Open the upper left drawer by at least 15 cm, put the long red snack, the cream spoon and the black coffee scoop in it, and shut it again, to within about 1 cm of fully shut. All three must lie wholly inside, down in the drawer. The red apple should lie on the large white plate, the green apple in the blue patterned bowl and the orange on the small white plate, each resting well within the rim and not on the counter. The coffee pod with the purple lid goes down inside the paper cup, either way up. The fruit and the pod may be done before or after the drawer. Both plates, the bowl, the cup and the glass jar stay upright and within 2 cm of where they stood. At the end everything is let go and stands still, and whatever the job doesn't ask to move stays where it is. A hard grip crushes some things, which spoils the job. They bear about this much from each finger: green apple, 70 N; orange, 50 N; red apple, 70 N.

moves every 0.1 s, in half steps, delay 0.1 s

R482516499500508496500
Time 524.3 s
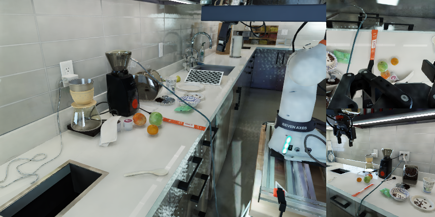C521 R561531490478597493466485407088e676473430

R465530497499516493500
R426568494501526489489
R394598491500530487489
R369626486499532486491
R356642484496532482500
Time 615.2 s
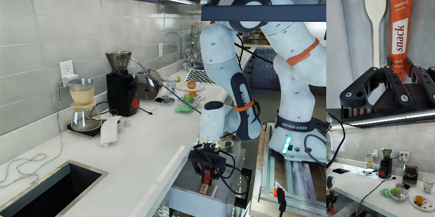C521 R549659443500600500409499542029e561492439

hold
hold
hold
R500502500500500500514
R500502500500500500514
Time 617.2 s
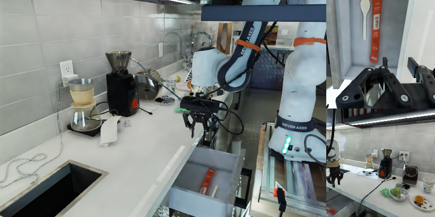C521 R535606460497600500404497529043e612456450

R412466655501452494484
R408490659499448493487
R404508662500448491500
R403520664500448491500
R400526664500448491500
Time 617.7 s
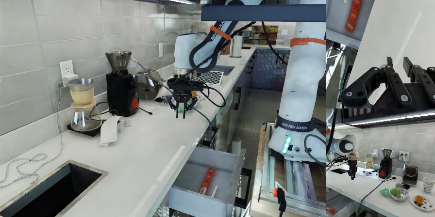C521 R518600488496600500400496499027e605459458

R399526666500448491500
R398524670501448489500
R398524672503448490500
R396522673503448490500
R396522673502446492500
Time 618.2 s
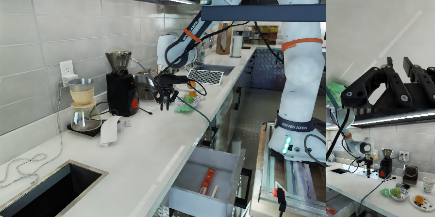C521 R500602517496600499406496467027e590469474

R396522673502446492500
R403520659504452493500
R409520644504456493500
R426516608504466493500
R440512577502474492500
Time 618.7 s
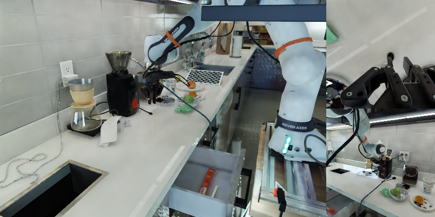C521 R486604542496600498418496443027e580483487

R463506548503484490500
R479502527505490491500
R491500518505494491500
R500498513505496491500
R505496512505498491500
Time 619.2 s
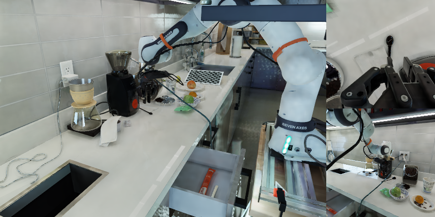C521 R479606548497600498423496436027e575492492

R505496512505498491500
R506498510505498491500
R506498510506498492500
R508500511506498492500
R508500511506498494500
R507500508506498494500
R507500508506498494500
R507500508506500494500
R506500510506500494500
R506500510506500494500
R506500510506500494500
R506500510506500494500
R506500510506500494500
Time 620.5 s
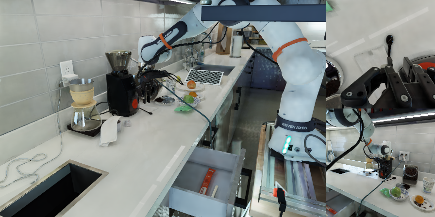C521 R479606548497600498424496435027e575492492

R507498508504500493500
R504498505503502495500
R503498504
hold
hold
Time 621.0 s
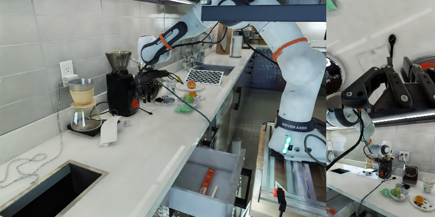C521 R479605549498600499425498434027e574493493

R501528503
R501554503
R499576502501500498500
R495586504
R492568507
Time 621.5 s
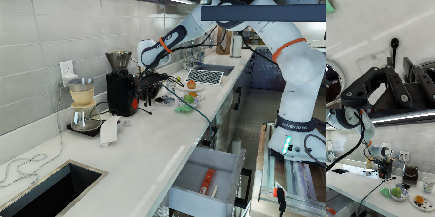C521 R481614548501600498424499435027e573495494

R489546508
R488524509
R490512510
R491508509
R492510507
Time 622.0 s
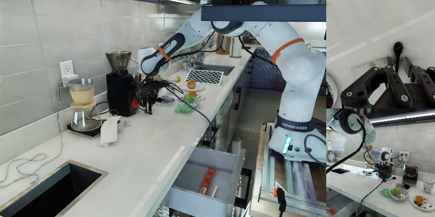C521 R480620549501600498424499435027e571500495

R492508507
R492508507
R492508507
R494508506
R494508506
R495508504
R495508504
R498508504
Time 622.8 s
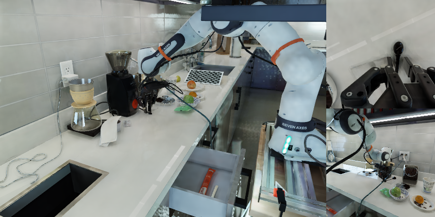C521 R480620549500600498424499435027e571500495

R498508504
R498508504
R498508504
R498508504
R499508502
R500508500
R502508501
R503508499
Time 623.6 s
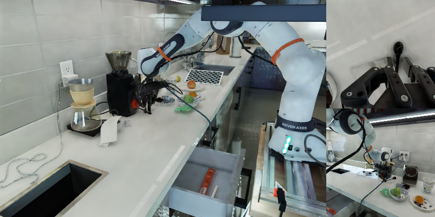C521 R479621550500600500424500435027e571500495

R503506499
R503506499500500500474
R503504499500500500474
R501504498500500500477
R501504494498500499486
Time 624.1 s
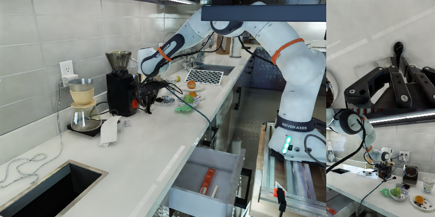C521 R479620551500600500424500435009e571500495

R500504491498500499491
R502504492498500499491
R507482483498506499491
R511460474499512497491
R536442438498536495491
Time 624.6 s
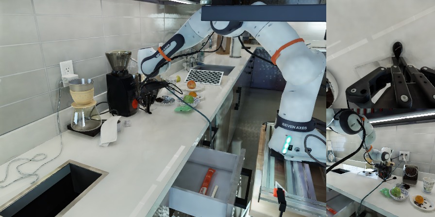C521 R479620550500600500423500437009e571498493

R565424401499558493491
R595420361498566490491
R619422333498566490491
R635436316498558492491
R645450310497552494491
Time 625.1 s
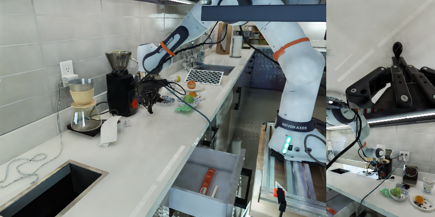C521 R487612531505600501406505467009e575486484

R650466310497548496491
R650476310497546496491
R649482312497546496491
R645486315497544496491
R641486317499544497491
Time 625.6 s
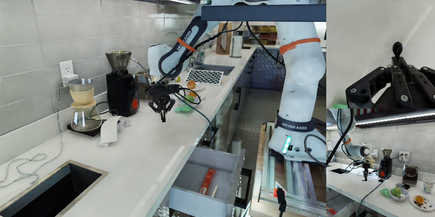C521 R507612498509600499401509495009e586470469

R639488318498544499491
R637488317498544499491
R636488319499544497491
R636490323499544497491
R636492328499544497491
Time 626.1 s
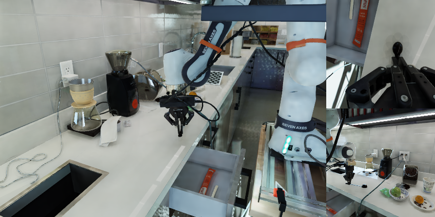C521 R524614469511599497402511518009e595462458

R635498334499544497491
R634504338502544496491
R619524371501536498491
R606540400503528499491
R576566448501518498491
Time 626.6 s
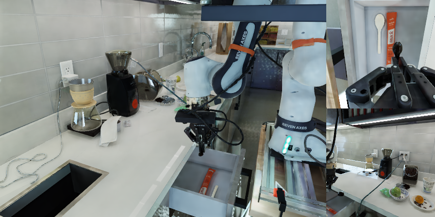C521 R544618435512599494410513542009e600460449

R552586480501512498491
R530604498499508497491
R523616503
R519622503e361584496
R514622499e366594487
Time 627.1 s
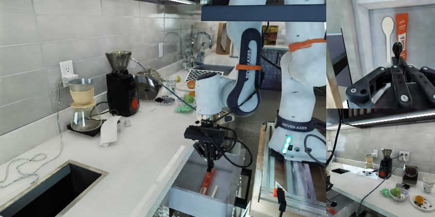C521 R550634433511599494413512547009e586467448

R517616493
R521610491
R519592494
R514574499
R508554502
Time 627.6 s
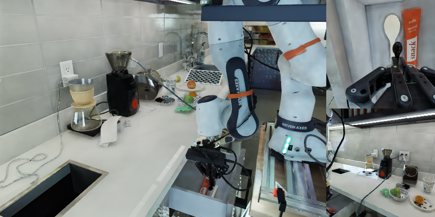C521 R552652431512599493413514548009e568481447

R504542505
R503524504
R503510504
R505500503
R505494503
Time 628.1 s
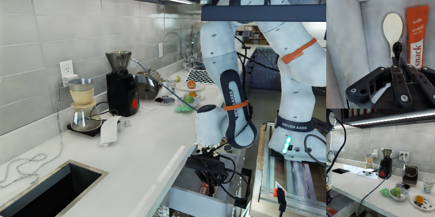C521 R552660431512599493414514548009e562489446

R507492504
R507492504
R507492504
R507492504
R506492501
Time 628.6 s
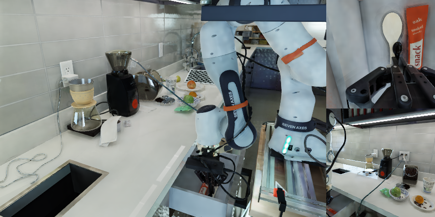C521 R552660431512599493413514548009e561489446

R506492501
R507490499
R507490499
R507490499
R506490501
R506490501
R506490501
R507490499
R507490499
R504490500
R503490499
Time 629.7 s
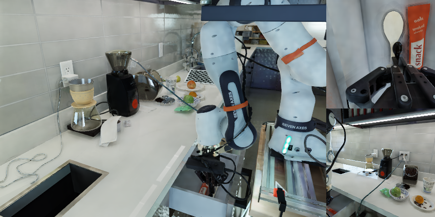C521 R553660432513599494413514547009e562489446

R503490499
R503490499
R503490499
R503492499
R503494499
R501496498
hold
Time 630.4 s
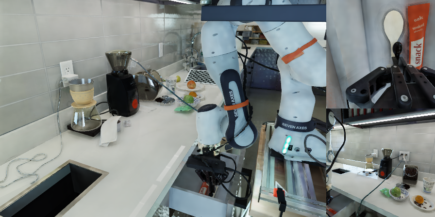C521 R553659432512599494413514547009e562488446

hold
hold
hold
R502500496500500500514
R502500496500500500514
R501500498500500500514
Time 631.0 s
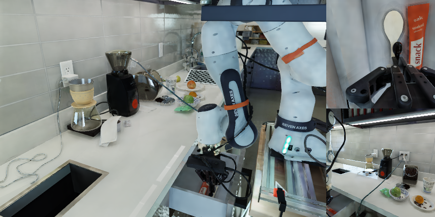C521 R553659432512599494413514547018e563488446

R501500498500500500505
R496470500
R490442502
R488388505
R488344505
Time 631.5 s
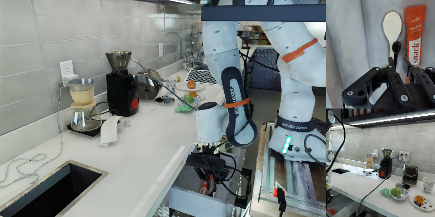C521 R551654432512599494413513547023e569482446

R494306506
R504284509
R516318513502476501500
R524360515504452502500
R531416514504428502500
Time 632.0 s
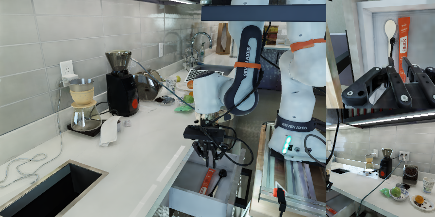C521 R549623431512599494409513538023e596462446

R532458513504414500500
R530486512507404499500
R526496507507400499500
R521500502507400499500
R518500501507398499500
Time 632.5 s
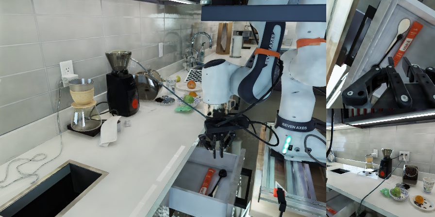C521 R555618431512599503402512482023e610457444

R536514483506398501478
R558526468505396503478
R581548446504400502481
R597564429502404501490
R591560428500422500500
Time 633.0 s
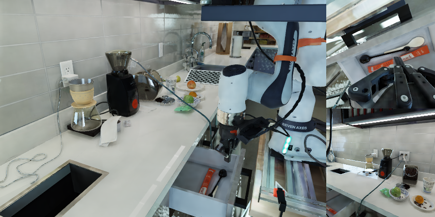C521 R566622427505599515433514427001e609457443

R582554428496436498500e415528486
R557540444495458497500
R532528462496478498500
R506518476496492498500
R493512483
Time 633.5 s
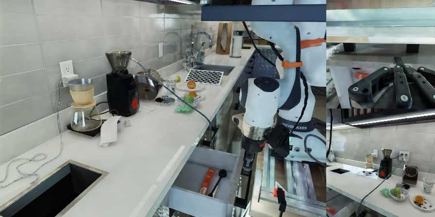C521 R578628419501599516457515411001e602459441

R487510486
R489510487
R491510488
R491510488
R491510488
R491510488
R491510488
R491510488
R492510489
R496510491
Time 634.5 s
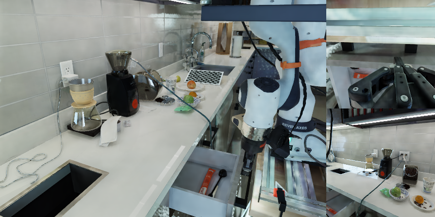C521 R577628418501599515458514411001e601460441

R499506493
R501504494
R500500496
hold
hold
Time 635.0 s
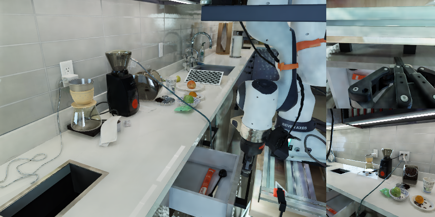C521 R577629418502599515458514411001e597462441

hold
R501526498
R501552498
R500572500502502501500
R499584497
R490572497
R482556499
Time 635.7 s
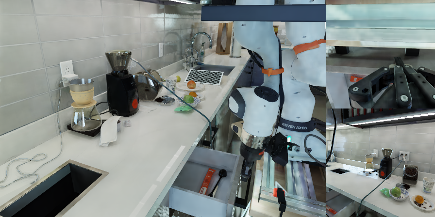C521 R576638419500599515457514411001e587467439

R473536504500500500500
R469522506
R464514512
R452510517503500506500
R428510529505500512500
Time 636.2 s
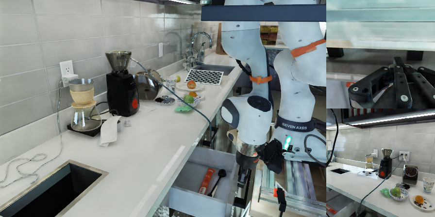C521 R574643419501599515457514411001e578473438

R408512539509500516500
R410512540509502516500
R401514545511502517500
R398516550513502518500
R405514546512502516500
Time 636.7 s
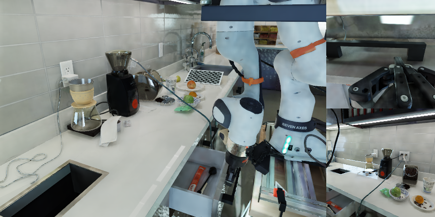C521 R563644424495598519457514411001e576474438

R400514551514502517500
R396514553513502518500
R405512551511500517500
R401510553512502516500
R398508554514502517500
